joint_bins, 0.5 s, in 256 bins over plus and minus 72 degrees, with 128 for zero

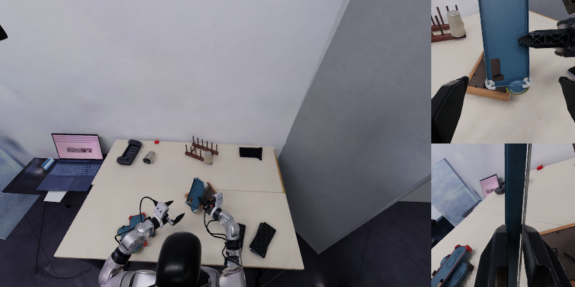R joints -33 -5 -6 -9 39 49 22, 372 -18 162, 68 73 -3, 61 -60 -52, 13. L joints -19 60 4 -38 -69 46 -5, 304 89 192, 69 -67 -27, -70 -72 1, 82. Camera -101 -68 1036, 70 -3 -71, -2 -100 2

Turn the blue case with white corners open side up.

120 145 97 136 159 157 95 1 108 116 110 140 136 129 134 255
